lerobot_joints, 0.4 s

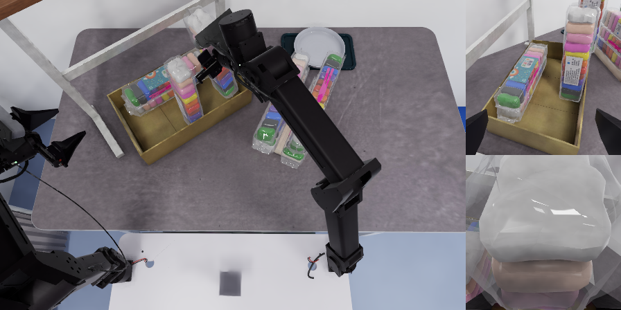R joints 34 119 132 -44 -1 -11, 490 18 317, 70 46 -55, 63 -76 15, 40. L joints 41 79 78 -67 67 67, 314 348 299, 69 -60 -40, -65 -76 0, 88. Camera 10 -20 868, 35 0 -94, -4 -100 -1
{"right_j1.pos": 34.4, "right_j2.pos": 119.1, "right_j3.pos": 131.9, "right_j4.pos": -44.5, "right_j5.pos": -0.5, "right_j6.pos": -11.0, "right_grip.pos": 46, "left_j1.pos": 40.8, "left_j2.pos": 78.6, "left_j3.pos": 78.1, "left_j4.pos": -66.8, "left_j5.pos": 67.0, "left_j6.pos": 66.5, "left_grip.pos": 100}

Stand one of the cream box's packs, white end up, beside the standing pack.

{"right_j1.pos": 34.7, "right_j2.pos": 119.4, "right_j3.pos": 130.6, "right_j4.pos": -38.5, "right_j5.pos": 0.5, "right_j6.pos": 0.0, "right_grip.pos": 0, "left_j1.pos": 40.8, "left_j2.pos": 78.6, "left_j3.pos": 78.1, "left_j4.pos": -66.8, "left_j5.pos": 67.0, "left_j6.pos": 66.5, "left_grip.pos": 100}
